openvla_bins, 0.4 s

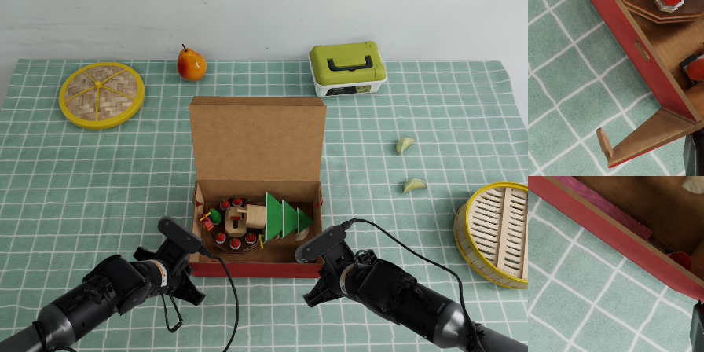R 117 183 761, -21 14 97, 83 -50 25, 0. L -147 180 764, 23 15 96, 81 52 -27, 0. Camera 851, 0 -47 -88

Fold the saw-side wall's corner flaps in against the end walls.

152 127 132 127 128 128 0 104 127 133 128 128 128 0
